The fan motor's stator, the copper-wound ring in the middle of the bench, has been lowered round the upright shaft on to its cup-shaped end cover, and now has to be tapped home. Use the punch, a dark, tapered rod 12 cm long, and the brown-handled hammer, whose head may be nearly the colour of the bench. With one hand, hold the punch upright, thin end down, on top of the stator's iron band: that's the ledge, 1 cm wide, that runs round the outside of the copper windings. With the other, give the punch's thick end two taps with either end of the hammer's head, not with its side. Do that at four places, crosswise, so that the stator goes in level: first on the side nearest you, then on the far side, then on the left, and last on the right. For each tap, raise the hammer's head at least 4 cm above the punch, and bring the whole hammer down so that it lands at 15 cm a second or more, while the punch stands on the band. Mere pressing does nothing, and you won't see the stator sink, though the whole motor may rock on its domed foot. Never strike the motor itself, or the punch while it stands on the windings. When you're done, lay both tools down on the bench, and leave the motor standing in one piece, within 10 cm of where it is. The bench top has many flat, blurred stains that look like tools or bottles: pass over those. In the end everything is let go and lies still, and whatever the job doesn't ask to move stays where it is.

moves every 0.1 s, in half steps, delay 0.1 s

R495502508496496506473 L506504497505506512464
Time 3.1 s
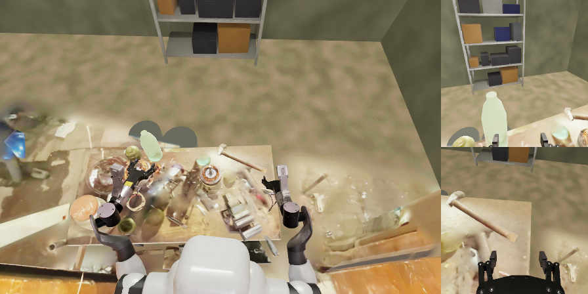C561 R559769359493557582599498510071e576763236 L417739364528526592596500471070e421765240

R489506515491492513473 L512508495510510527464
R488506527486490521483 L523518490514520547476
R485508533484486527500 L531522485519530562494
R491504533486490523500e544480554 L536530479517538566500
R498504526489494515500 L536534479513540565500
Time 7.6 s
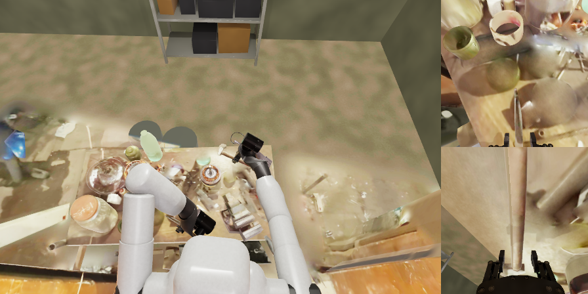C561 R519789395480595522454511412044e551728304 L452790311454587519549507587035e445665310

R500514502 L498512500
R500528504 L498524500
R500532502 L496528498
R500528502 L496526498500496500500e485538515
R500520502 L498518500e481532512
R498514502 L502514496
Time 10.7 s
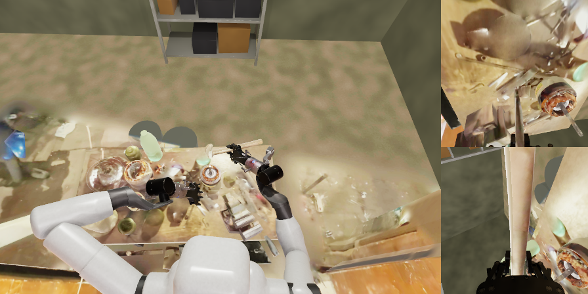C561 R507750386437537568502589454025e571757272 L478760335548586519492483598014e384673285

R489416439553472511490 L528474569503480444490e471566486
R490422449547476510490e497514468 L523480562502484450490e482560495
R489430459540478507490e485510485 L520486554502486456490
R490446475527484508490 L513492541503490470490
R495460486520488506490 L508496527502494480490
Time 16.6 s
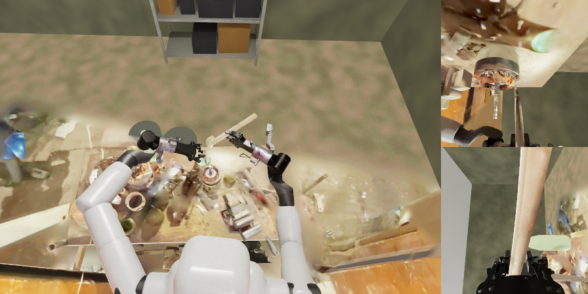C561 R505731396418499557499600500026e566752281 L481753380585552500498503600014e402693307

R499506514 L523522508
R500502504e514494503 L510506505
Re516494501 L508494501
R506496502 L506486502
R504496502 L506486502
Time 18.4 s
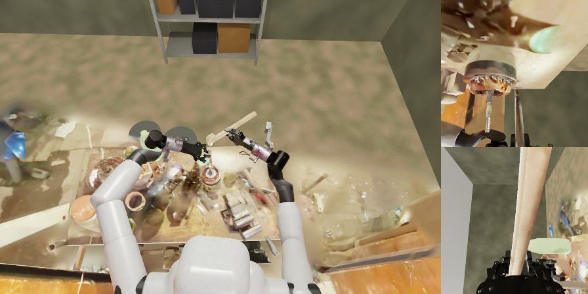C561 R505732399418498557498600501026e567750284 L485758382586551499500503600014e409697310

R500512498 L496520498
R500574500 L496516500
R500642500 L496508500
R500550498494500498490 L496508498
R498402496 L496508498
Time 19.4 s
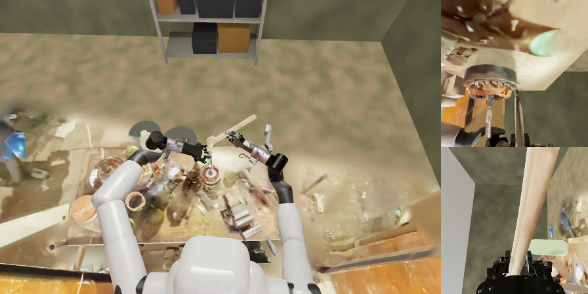C561 R505742399418496557498600504027e568750283 L486759381586552499500502600014e409698310

R500400498494498499490 L498506498
R498374500506500501490 L500486500
R498436500506500501490 L502468502
R481494484 L474454504502492498490
R462492469 L449444508507484493490
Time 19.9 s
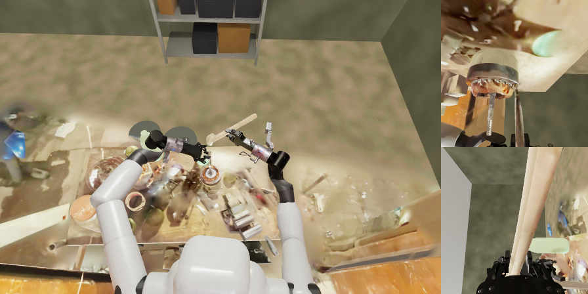C561 R505733398418499557499600501027e567751283 L485758381585553499499504600014e406697309

R442496449 L430462478509476491490
R435502440 L430482444509474491490
R444508449 L454500432505480492490
R457510462e500516474 L485506443505484492490
R476514480e511506485 L505508466504494494490
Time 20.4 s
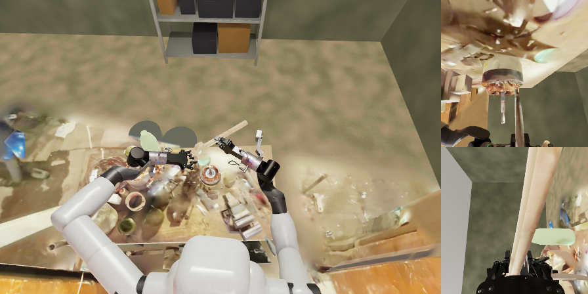C561 R493732387418498557498600501027e563756276 L470755372586548519479499598014e386692293

R491514489 L509508489
R498510498 L508500503
R498504500 L506494502
R500502500 L504488504
L503488506
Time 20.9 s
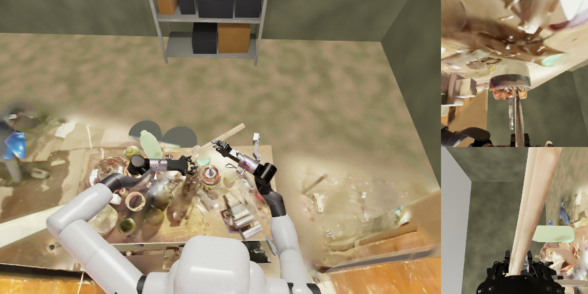C561 R490734385417498556498600501027e565757274 L471758368586547520478498598014e383693290

L503488506
L503488506
L504490504
L502492502
L502496502
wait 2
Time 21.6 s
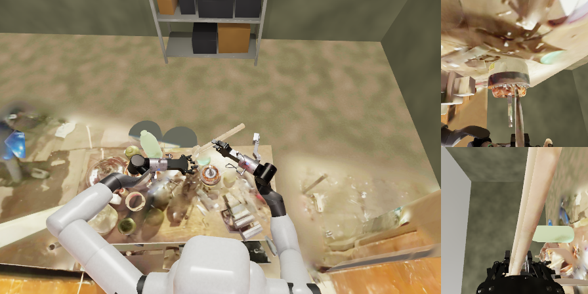C561 R490734385417498556499600501027e565757274 L471757369586546521478498598014e383693290

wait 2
R500508500 L502508498
R500514498 L504516496498500502490
R500512500 L502520496
R498506500 L498520498
R500572500 L496514498
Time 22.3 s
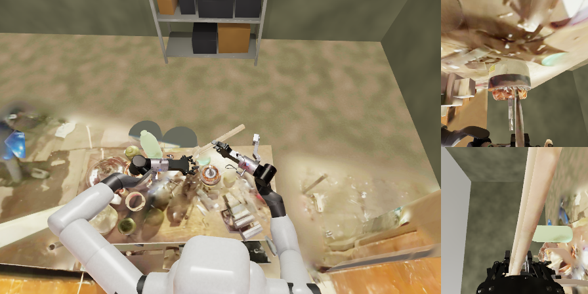C561 R490735385417498556499600501027e565758273 L472759368586547520478498598014e383693291

R500642500 L498510498
R500550498494500499490 L498508496
R500402498 L496508496
R498390500 L498508496
R498448502 L496510496
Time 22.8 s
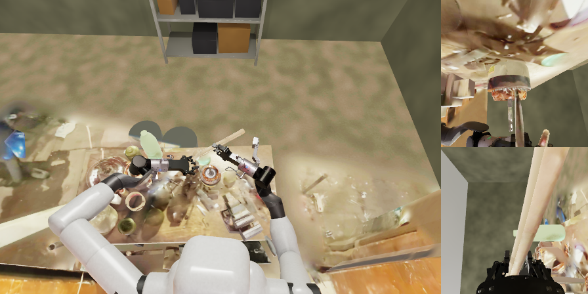C561 R491738385417499556499600500027e564758272 L472759369586546521478498598014e384694291

R500576502 L496508496
R500648500 L496508498
R496550496492500497490 L496508498
R498398498494500499490 L498508498
R498378502 L502484496
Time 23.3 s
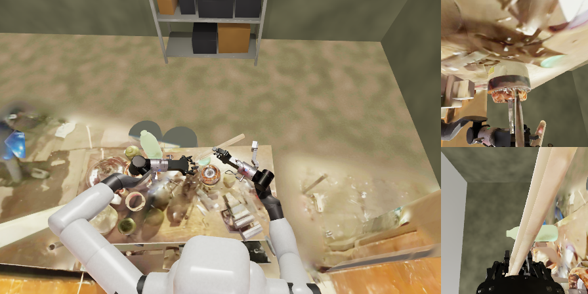C561 R491746385418501557500600498027e564759271 L471760369586547521478498597014e383693290

R500432502506500502490 L500464498
R518490500 L506446476502498502490
R536482499e530494501 L514434457504494504490
R566488500e545492496 L562446449505492506490
R586496499 L604462453505490508490
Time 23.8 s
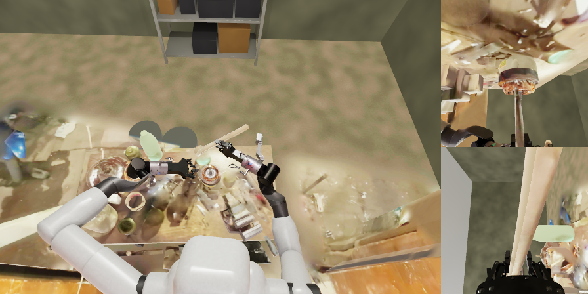C561 R495733384417498556498600501026e567757273 L473753362582552523474498597014e380690286

R594500500 L626476479503494508490
R592502500 L625484517503494508490e558500573
R574510500 L589500542503496506490e558512569
R556514501 L556514551502498502490
R530516501 L520522544
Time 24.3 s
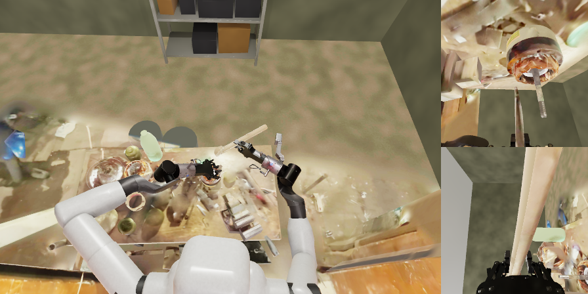C561 R516733384417498556499600501026e577755270 L498754363575559529468494594014e388689296

R516516501 L506518523
R506510501 L499506512
R504504502 L503494506
L506486504
L505486506
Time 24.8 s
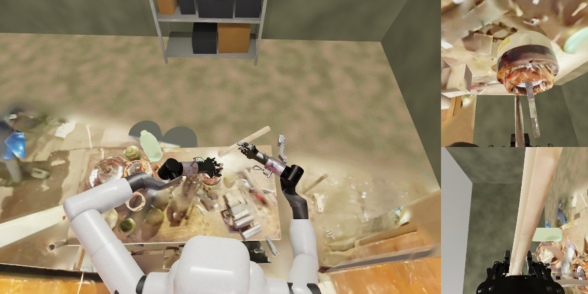C561 R518735383418498557499600501026e578755269 L498759366575560530467494594014e392691299

L505486506
L505486506
L504488504
L504490504
L502494502
hold
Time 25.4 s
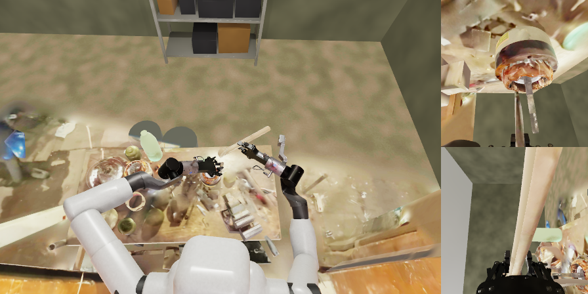C561 R518735384418498557498600501026e579755269 L499757367575559530467494594014e392691299

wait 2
R504498494 L498506498500500502490
R507496491 L496514498
R503500492 L496518496
R500502496 L496520496
R500572498 L496514498
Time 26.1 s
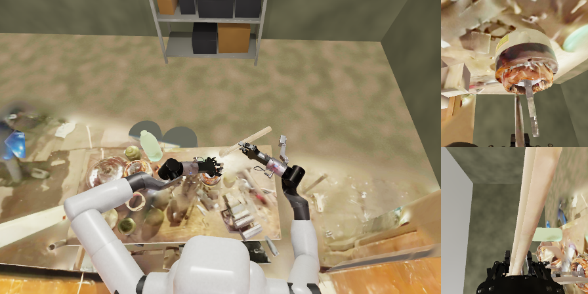C561 R519735383418498557498600501026e579755268 L499759367575559530467494594014e392691299

R498640498 L498508500
R496546498494500499490 L498508500
R494398496e519486514 L498508498
R496390498e523484516 L498508498
R496462498 L498508498
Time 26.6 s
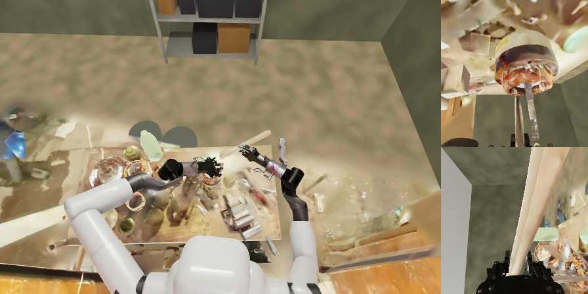C561 R520736383418498557498600501026e578756267 L499759367575558531467493594014e392692300

R496584500 L498508498
R498650500 L498506498
R496546498492500501490 L498506498
R494394496494500503490 L498506498
R498372498e524482520 L500488498
